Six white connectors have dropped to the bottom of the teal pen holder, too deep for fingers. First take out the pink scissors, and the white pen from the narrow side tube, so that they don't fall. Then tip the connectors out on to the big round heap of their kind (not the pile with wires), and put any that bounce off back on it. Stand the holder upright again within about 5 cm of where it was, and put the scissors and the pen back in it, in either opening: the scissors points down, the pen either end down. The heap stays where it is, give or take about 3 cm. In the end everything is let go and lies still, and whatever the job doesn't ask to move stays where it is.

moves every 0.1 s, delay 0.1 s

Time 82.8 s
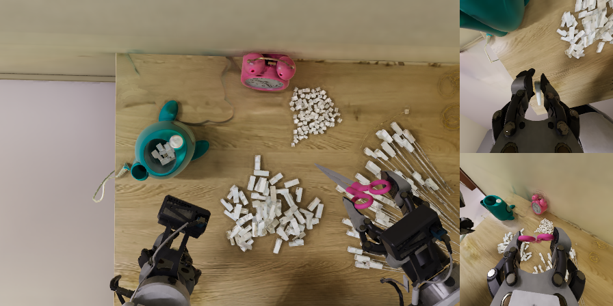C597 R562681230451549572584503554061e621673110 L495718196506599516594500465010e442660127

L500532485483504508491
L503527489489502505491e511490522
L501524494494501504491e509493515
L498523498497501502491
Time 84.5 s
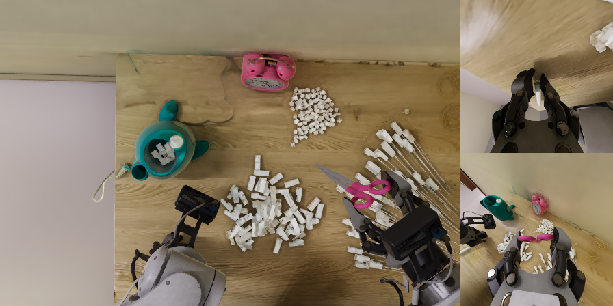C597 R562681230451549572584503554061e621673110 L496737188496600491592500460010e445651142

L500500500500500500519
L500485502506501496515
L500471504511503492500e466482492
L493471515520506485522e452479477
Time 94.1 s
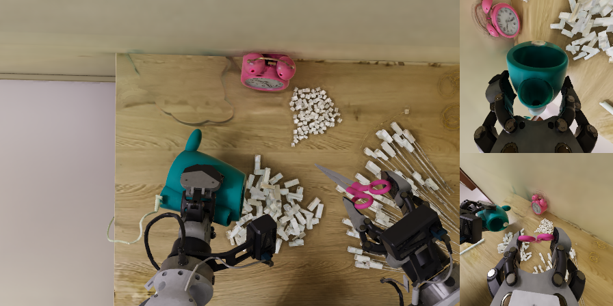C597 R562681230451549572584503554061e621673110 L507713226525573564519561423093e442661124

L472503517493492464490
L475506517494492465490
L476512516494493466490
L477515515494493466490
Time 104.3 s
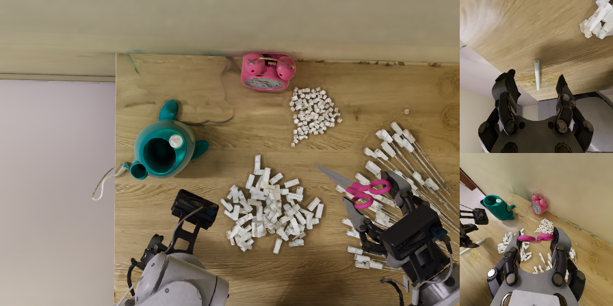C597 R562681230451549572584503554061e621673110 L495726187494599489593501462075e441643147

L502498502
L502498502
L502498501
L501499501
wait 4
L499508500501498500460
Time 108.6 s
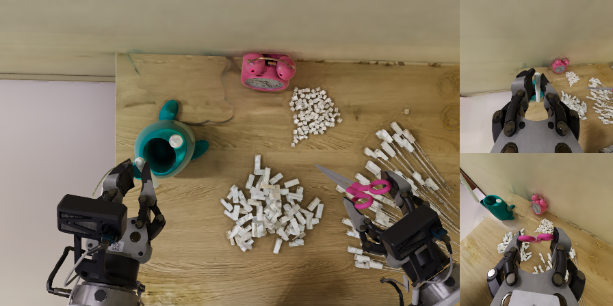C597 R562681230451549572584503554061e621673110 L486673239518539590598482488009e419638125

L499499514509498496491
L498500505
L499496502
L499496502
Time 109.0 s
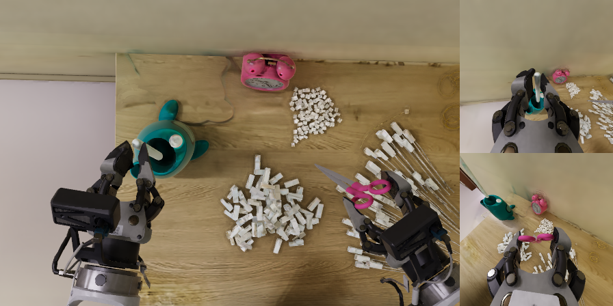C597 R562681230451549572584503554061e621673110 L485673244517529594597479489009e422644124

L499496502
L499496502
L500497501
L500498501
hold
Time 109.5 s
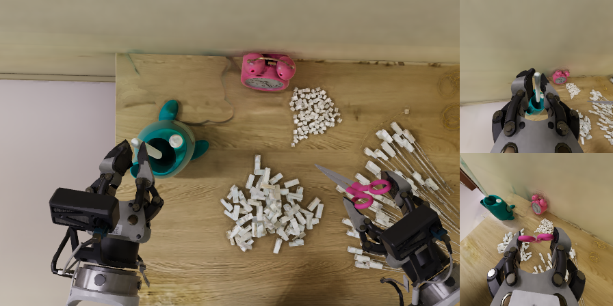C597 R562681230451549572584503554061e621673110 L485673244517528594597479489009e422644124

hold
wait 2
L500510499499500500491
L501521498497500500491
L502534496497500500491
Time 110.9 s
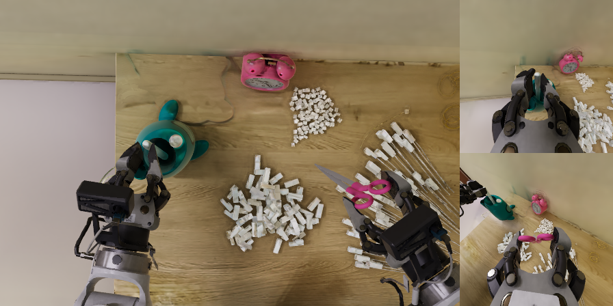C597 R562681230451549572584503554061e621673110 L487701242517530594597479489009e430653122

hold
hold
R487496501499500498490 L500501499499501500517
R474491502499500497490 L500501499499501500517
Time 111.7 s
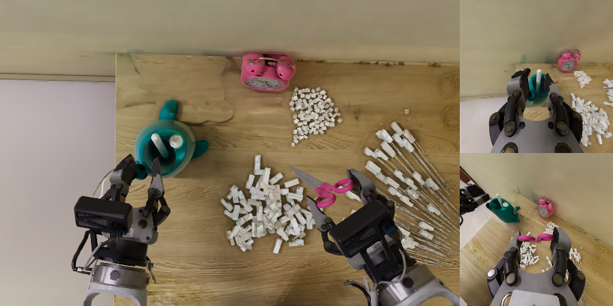C597 R545677231456556570584499554061e611673120 L486698236517530594597480489025e426651117

R438474506499498495490 L490491447503501503513
R438475505499498495490 L489495449504501505513
R437479504498498496490 L489498450503501506516
R436481505499499497490 L490498450503501505510e486482468
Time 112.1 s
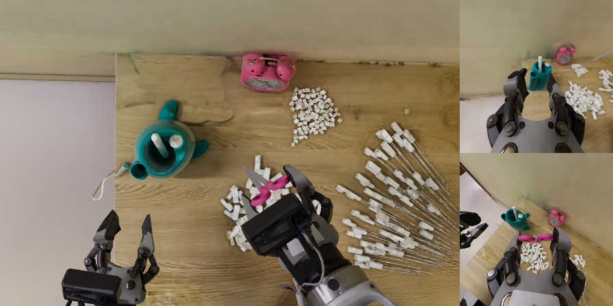C597 R521669233460562567583494555061e595669135 L481693216515525596598486488039e417644105

R437486505 L490498450504501505514e488482468
R437491503500499499490 L489499450504501505509
R450495502 L491500458502501505510
R461496501 L493500467501500504506
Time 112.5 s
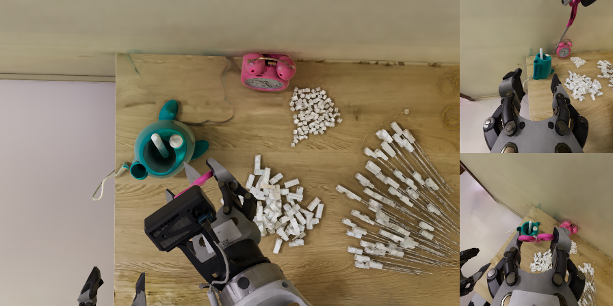C597 R500665235462564567583492555061e580661142 L477691199515519597599493486053e413637095

R480498501e492489509 L497500483
R492498500e500494507 L500502494
R501499502
hold
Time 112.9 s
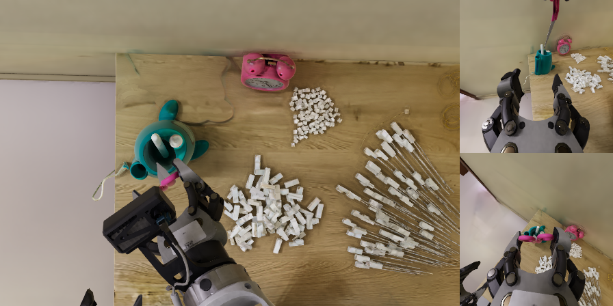C597 R490664235461564567583492556061e574657145 L475691191514519597599496486059e411633092

hold
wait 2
R499510500500499500490
R499520500
R499531499
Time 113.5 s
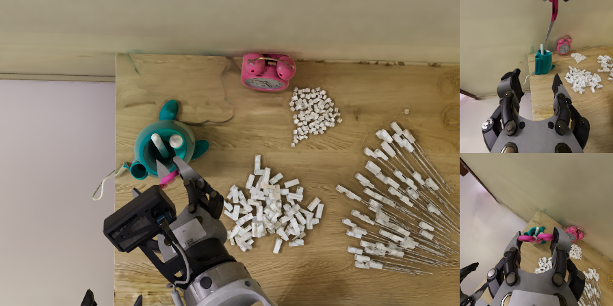C597 R490666236461563567582492556061e575657145 L475691190514519597599497486059e411633092

R499534499e507504498
R498537499e507504499
R499539502
R498540501
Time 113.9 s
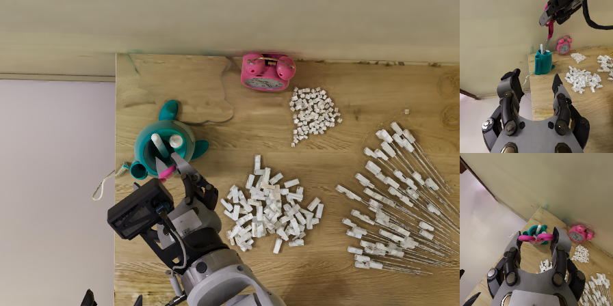C597 R489677236460563567582492557061e577659143 L475691190514519597599497486059e411633092

R497541500
R496535499
R497530499
R497516498e500498502
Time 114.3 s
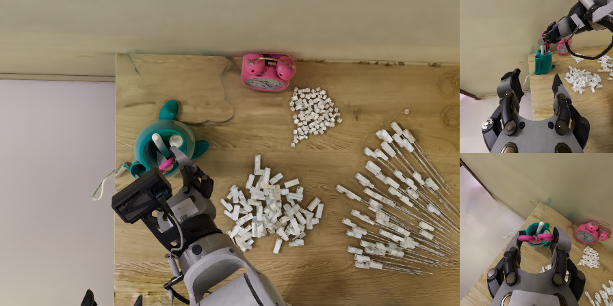C597 R489692237461563567582491556061e576661141 L475691190514519597599497486059e411633092

R498506498e501498503
hold
hold
hold
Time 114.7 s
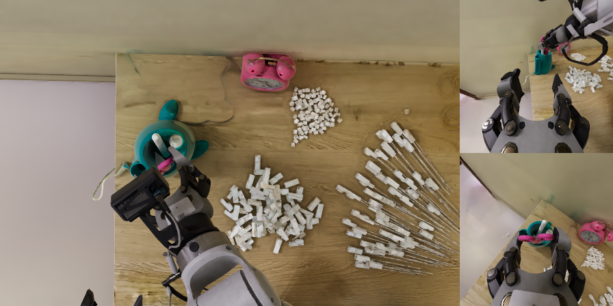C597 R488696237461564566582492556061e576661141 L475691190514519597599497486059e411633092

hold
hold
R500500500500500499527
R500500499500500499527
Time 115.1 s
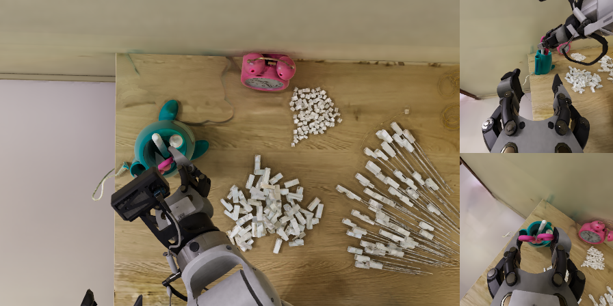C597 R488696237461564566582492556062e576661141 L475691190514519597599497486059e411633092

R504492491500499500523
R509485483500499500507
R517477474
R521473466
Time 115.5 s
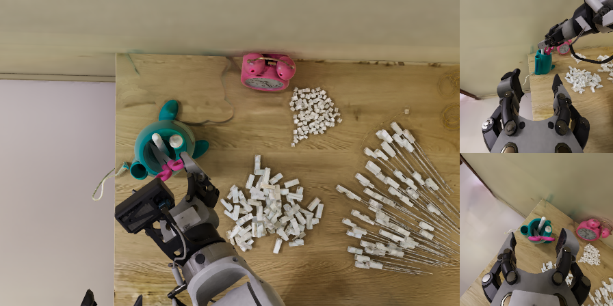C597 R489692234461564566582491557086e579662140 L475691190514519597599497486059e411633092

R522469464
R522470464e528509493
R517476472
R513483480
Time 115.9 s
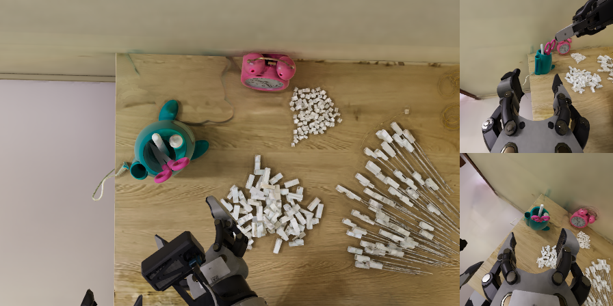C597 R498680220461564566582492557087e590667137 L475691190514519597599497486059e411633092

R507493489
R502499496
R501502498
R501502499
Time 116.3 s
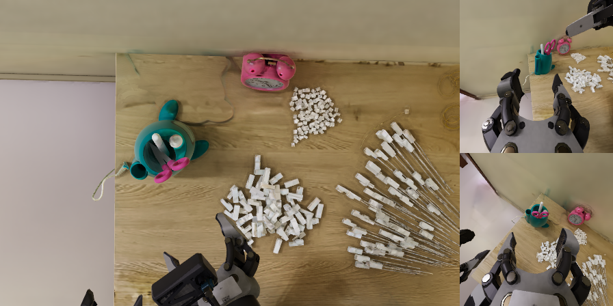C597 R501675215460564566582491557087e593668136 L475691190514519597599497486059e411633092

R501502499
hold
hold
hold
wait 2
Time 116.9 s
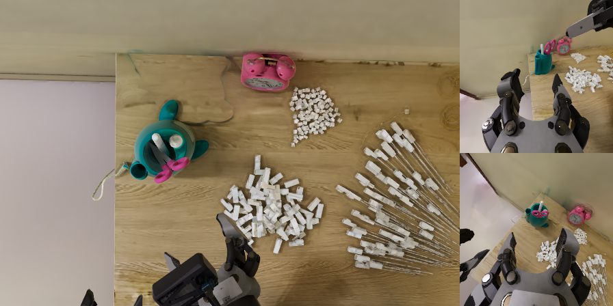C597 R501676215461564566582491557087e593668136 L475691190514519597599497486059e411633092

hold
hold
hold
hold
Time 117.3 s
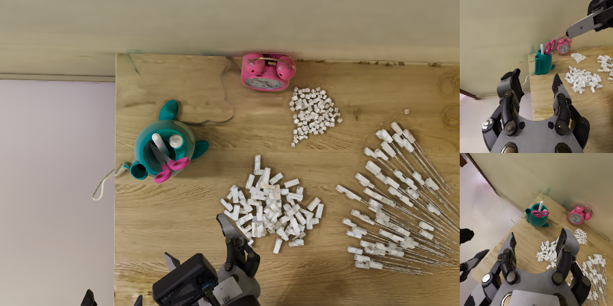C597 R501676215461564566582491557087e593668136 L475691190514519597599497486059e411633092

hold
hold
hold
hold
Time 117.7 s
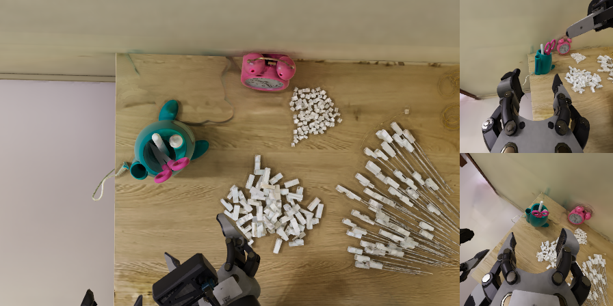C597 R501676215461564566582491557087e593668136 L475691190514519597599497486059e411633092

hold
hold
hold
hold
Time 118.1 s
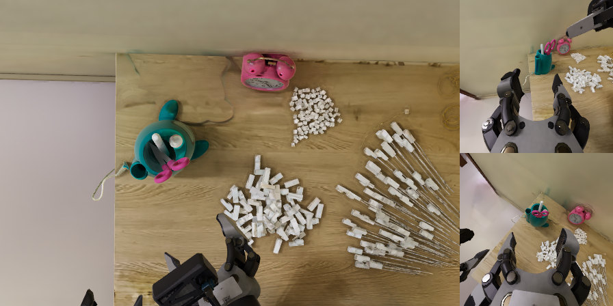C597 R501676215461564566582491557087e593668136 L475691190514519597599497486059e411633092

done
